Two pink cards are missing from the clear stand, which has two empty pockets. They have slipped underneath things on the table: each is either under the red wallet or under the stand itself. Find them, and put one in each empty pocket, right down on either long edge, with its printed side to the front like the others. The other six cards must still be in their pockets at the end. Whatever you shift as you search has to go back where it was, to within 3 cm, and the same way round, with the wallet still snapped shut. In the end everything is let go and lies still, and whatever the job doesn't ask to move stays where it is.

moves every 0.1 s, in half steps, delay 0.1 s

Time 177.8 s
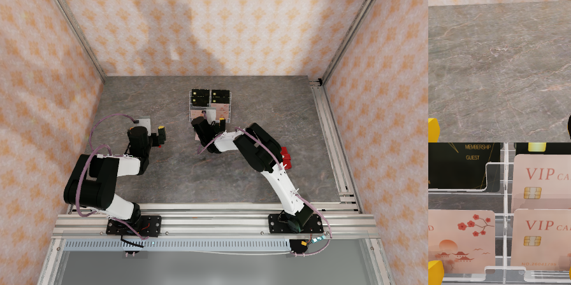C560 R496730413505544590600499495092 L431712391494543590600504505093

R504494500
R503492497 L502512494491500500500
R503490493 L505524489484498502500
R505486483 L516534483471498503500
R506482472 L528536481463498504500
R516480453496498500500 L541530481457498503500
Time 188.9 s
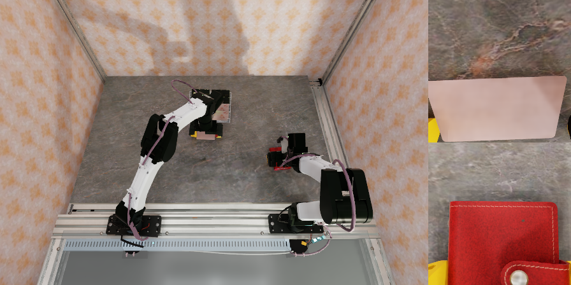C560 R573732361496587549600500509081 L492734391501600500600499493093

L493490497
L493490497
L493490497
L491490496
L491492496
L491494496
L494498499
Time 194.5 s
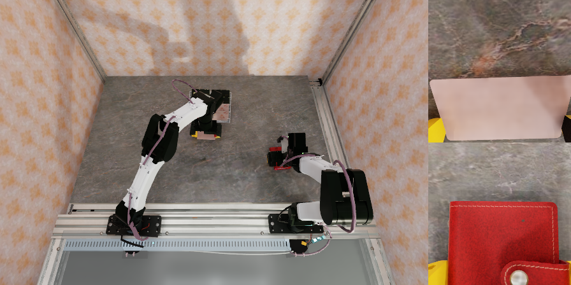C560 R573731361496587550600500509081 L492734391500600499600500492084

R496480505507502499500 L505462504509506500500
R481484498504502495500 L509452510517510496500
R470488494502504494500 L513442514525516493500
R449492487498504495500 L519434517534522491500
R438494482495508496500 L526428520542528490500
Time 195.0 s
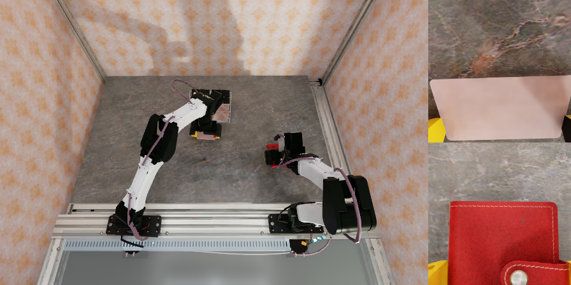C560 R568727362496584554599498512081 L492734390500600502599500489084

R430502481492508499500 L533422519545530487500
R430506481491510500500 L539418521548532484500
R454514485489514500500 L539418526543526482500
R462524486487514499500 L540412528544528480500
R465530485487512499500 L544408530547530477500
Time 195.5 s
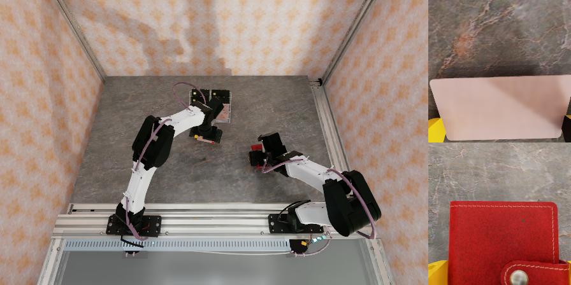C560 R551725361492584554599500515081 L493733387503599515596501473084

R469534486489508500500 L542406523549534473500
R477534488492508499500 L550400521552536470500
R494534493494508498500 L554396526554538467500
R501530498496508498500 L559394525553538464500
R506524501499506497500 L560394524551540463500
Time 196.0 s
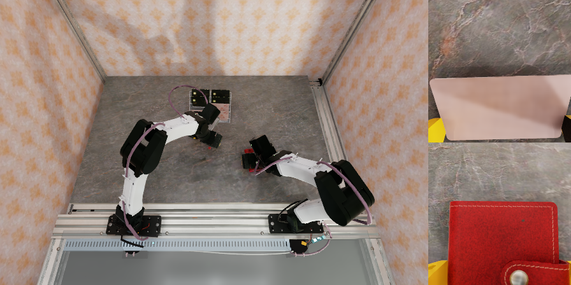C560 R545729358492587549599501513081 L493731385514595529589501455084

R510524498497504497500 L563392521548540460500
R511522494498504495500 L566392518547542457500
R512524492496504494500 L566388518546544454500
R513524490496504494500 L565388515547544453500
R513524490496502494500 L564384514547544453500
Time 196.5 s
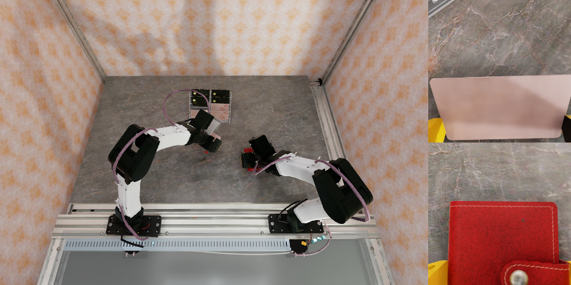C560 R544729359492586550599502512081 L496729383532587538578499437084

R513524490496502494500 L562382514546544450500
R513524490496502494500 L558380516546544448500
R514522488495502496500 L554378517545544447500
R510516491 L553378514545544447500
R506506496 L554374510544546445500
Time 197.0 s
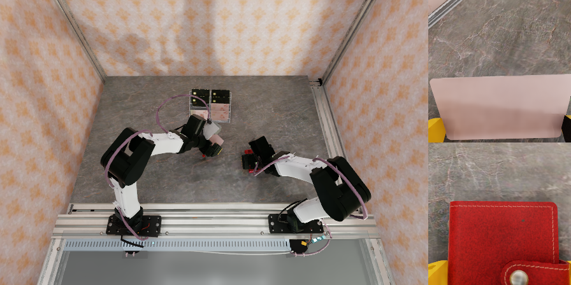C560 R545732358494587549599500511081 L500727379554575538562496421084

L551372507544546445500
L550372504542546444500
L548372501542546444500
L546376498539546445500
L541384496538548447500
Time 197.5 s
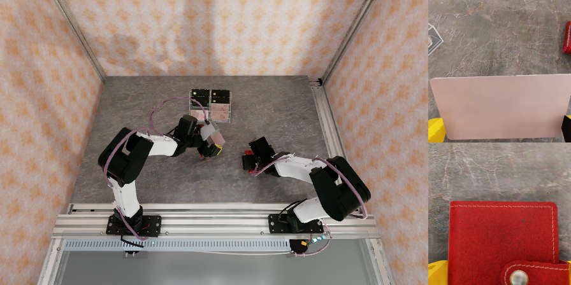C560 R546732358494587549599500511081 L504721378576557532543493410084

L538394493536548448500
L532408488533548449500
L529416484530548450500
L526412481530548450500
L523410482530546450500
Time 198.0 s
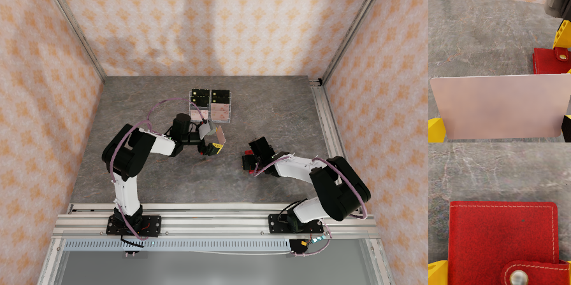C560 R546732358494587549599500511081 L507715377592534519522495403084

L521408483528546451500
L519412486522542453500
L517414490521538457500
L517416496519532462500
L513420499516528468500
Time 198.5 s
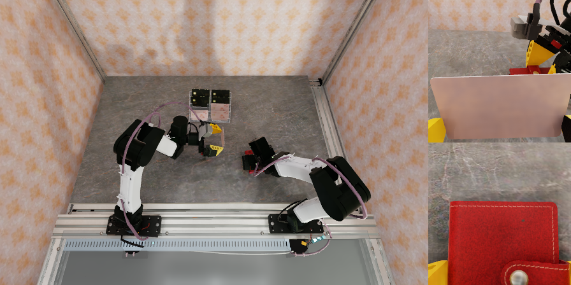C560 R546732358494587549599500511081 L510713374599514502502495400084

L511430505511520474500
L507442509506514481500
L505446509506512485500
L505446509509510489500
L505446509511508490500
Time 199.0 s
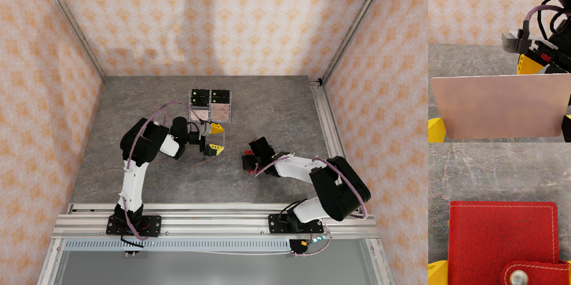C560 R546732358494587549599500511081 L511711373600506495496493400084

L504446511513508490500
L504446511513508490500
L504448511513508490500
L503454508513506490500
L501466503509504493500
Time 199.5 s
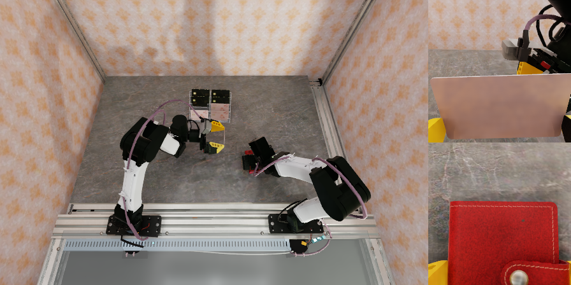C560 R546732358494587549599500511081 L512708374600503493493495400084

L500476500506502496500
L500482500
L499484502
L501484503
L501488503
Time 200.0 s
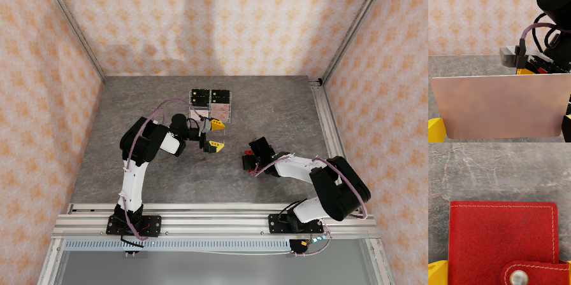C560 R546732358494587549599500511081 L512706374600502492492497400084

L501494503
hold
hold
R500500500500500500514
R500500500500500500511
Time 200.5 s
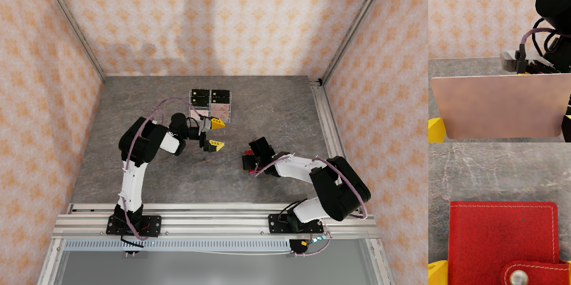C560 R546732358494587549599500511083 L512705374600501492492498400084

R500500500500500500508
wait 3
R502498496498500499500
R502496494497500497500
R504488491
R506478492497500497500
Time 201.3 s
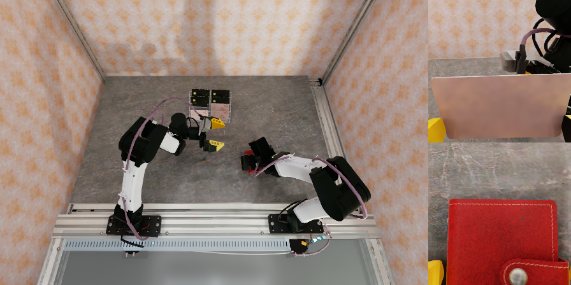C560 R546732357495588548599500511092 L512705374600501492492498400084

R503462497
R498450504500500500500
R490440513507494503500
R483434519513490506500
R478438521518480508500
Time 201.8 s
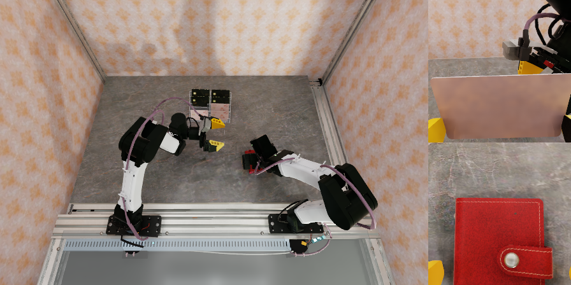C560 R546726357494587549599500511092 L512705374600501492492498400084

R472440525522472510500
R464444528528460510500
R458448532534454512500
R456454531538448514500
R456458527539446517500
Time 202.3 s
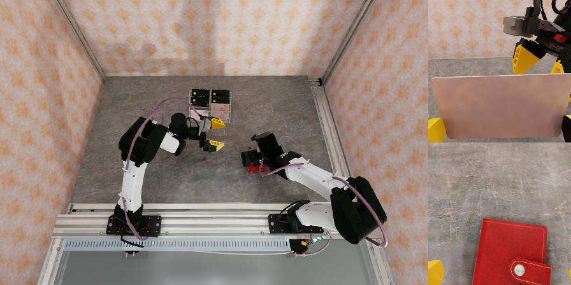C560 R543718359482580558597503526092 L512705374600501492492498400084

R453452528540444517500
R451446529543442521500
R449440528545440522500
R448440525544440524500
R448438523545438526500
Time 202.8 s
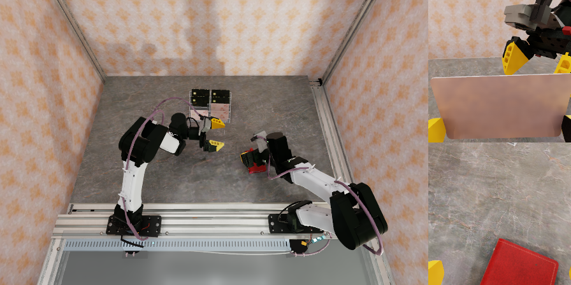C560 R540715362460567562586505550092 L512705374600501492492498400084

R447438521545438526500
R451446518541438526500
R451448512541438526500
R454448511540440528500
R455444509541440531500
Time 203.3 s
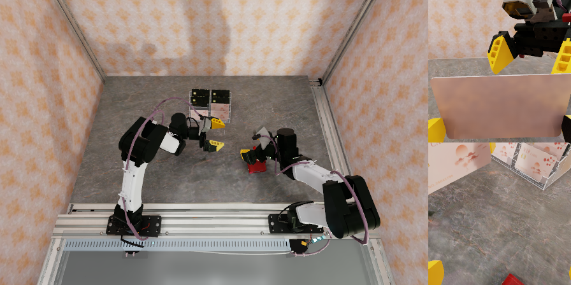C560 R536710366434550557568507573092 L512705374600501492492498400084

R457440510540440533500
R460434513540440533500
R462426516542440534500
R464424517544442534500
R466430514542442534500
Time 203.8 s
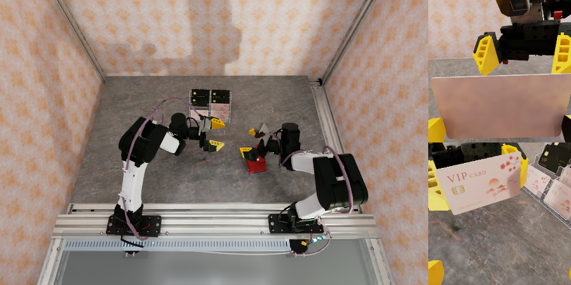C560 R531706369414530541545508589092 L512705374600501492492498400084

R469438511540444535500
R469442511537450531500
R472448510531454529500
R466456507522462525500
R462464507513470521500
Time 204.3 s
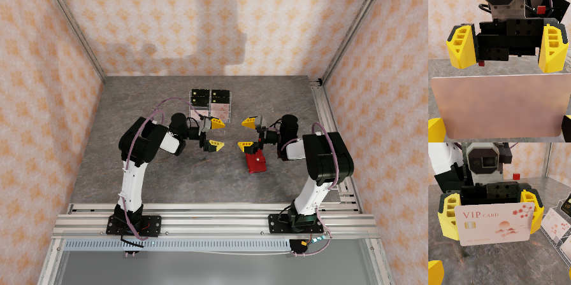C560 R527700373403508521521501598092 L512705374600501492492498400084

R459476504504478515500
R457484499500482509500
R465488500499488506500
R471496503500490504500
R474502504499494502500
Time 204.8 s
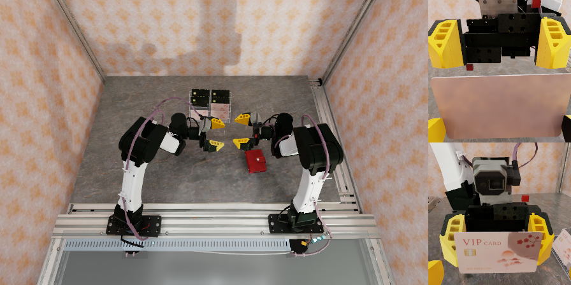C560 R521697375401501512512501599092 L512705374600501492492498400084

R474504504
R477502503
R479502508
R478502510
R481502509502498501500
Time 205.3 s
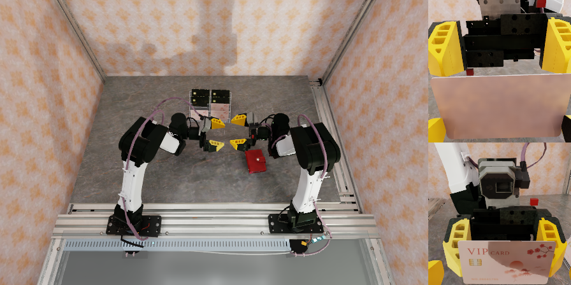C560 R517697373400500509509502600092 L512705374600501492492498400084

R483504510
R489506510
R491506511
R492508509
R492506509
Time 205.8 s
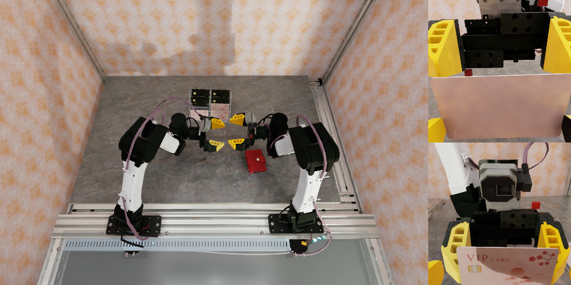C560 R516697374400500509509501600092 L512705374600501492492498400084

R492506508
R496502505
hold
hold
hold
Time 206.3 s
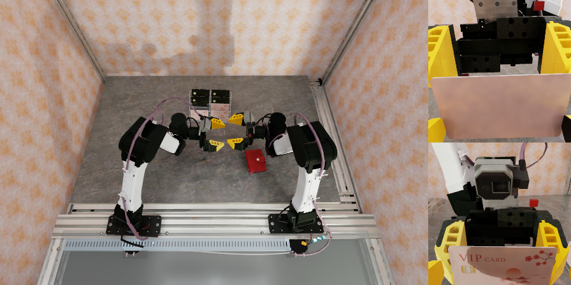C560 R515697375400500508508502600092 L512705374600501492492498400084

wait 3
R501500498
R503500497
R502500494
R502502494
R498502495
R493502495
R493504495
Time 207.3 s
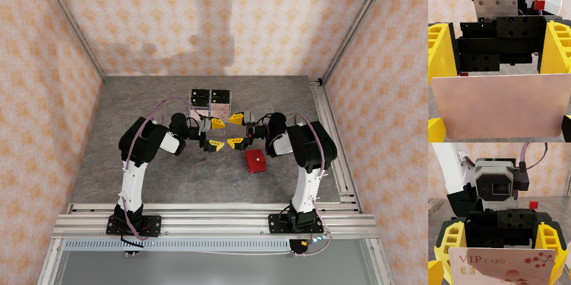C560 R515697375400500508508501600092 L512705374600501492492498400084

R493504495
R497504497
R499504497
R502504496
R502504496
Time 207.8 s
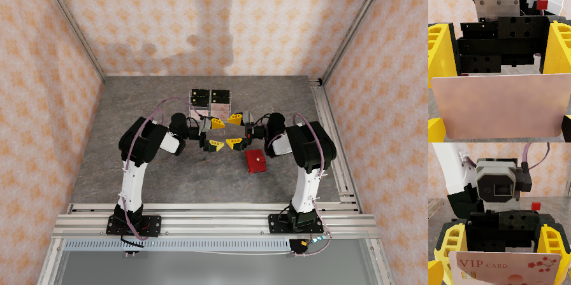C560 R514697374400500508508501600092 L512705374600501492492498400084

R502504496
R502504496
R502504496
R502504496
R502502496
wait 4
R500498500
R497500501
R495500502
R493500501
R488500502
R488500502
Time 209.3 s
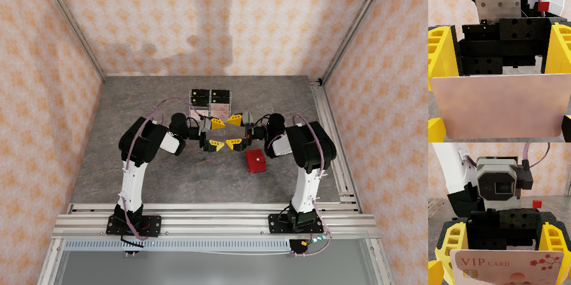C560 R513698374400500508508501600092 L512705374600501492492498400084

R488500503
R488500503
R489500504
R491500505
R494500504
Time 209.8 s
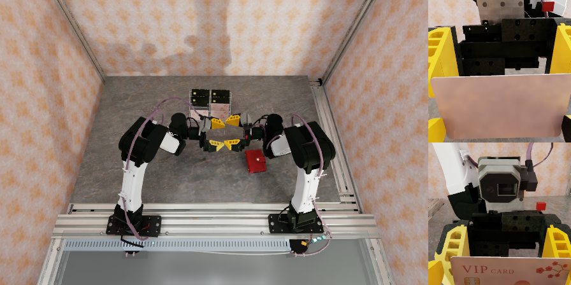C560 R512698373400500508508501600092 L512705374600501492492498400084

R496500505
R496500505
R496500505
R496500505
R496500505
R498498504
R498498504
hold
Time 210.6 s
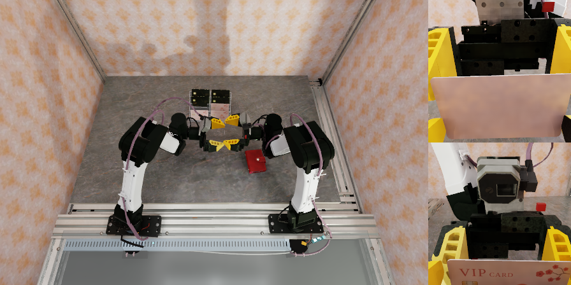C560 R511698374400500508508501600092 L512705374600501492492498400084

hold
hold
hold
hold
R500500500498500499495
R500500500498500499495
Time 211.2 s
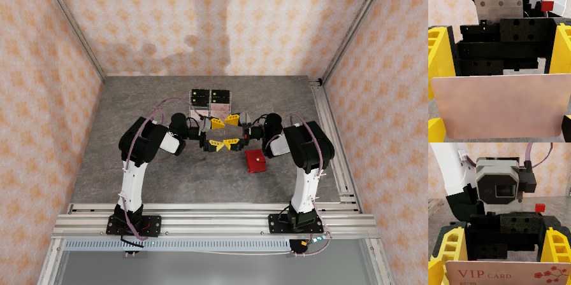C560 R511698374400500508508501600091 L512705374600501492492498400084

R500498500500500500493
R500496500500500500493
R501496498502500501493
R501496498502498501493
R501496498502498501495
